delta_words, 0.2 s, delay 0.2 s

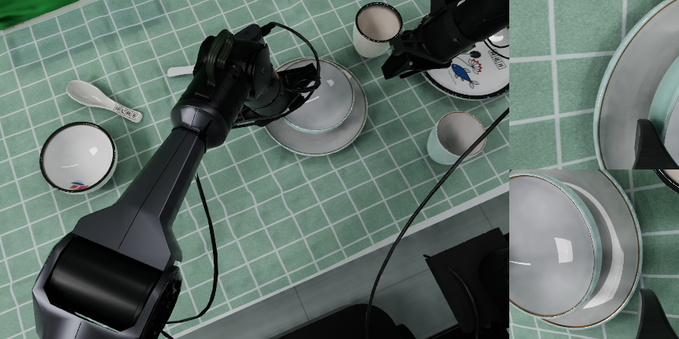R 216 594 348, -42 91 0, 87 40 28, 24. L 43 626 299, 30 93 21, 86 -36 37, 24. Camera 681, 0 95 30, 100 0 0

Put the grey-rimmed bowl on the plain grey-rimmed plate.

R right 0 close 1 L right 1 down 7 near 1 tipnear 1 close 1
